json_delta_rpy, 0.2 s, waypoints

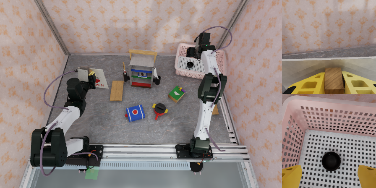R 613 -375 150, 64 -8 -77, -12 -99 0, 69. L 385 281 230, 98 -13 -15, -13 -99 0, 18. Camera -165 -1 939, 50 -1 -86, 0 -100 1

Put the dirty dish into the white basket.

{"right": {"position": {"x": -35.3, "y": 28.9, "z": 47.0}, "rotation": {"roll": -0.4, "pitch": -6.2, "yaw": -2.4}, "grip": 0.78}, "left": {"position": {"x": 0.0, "y": 0.0, "z": 0.2}, "rotation": {"roll": 0.0, "pitch": 0.0, "yaw": 0.1}, "grip": 0.00}}
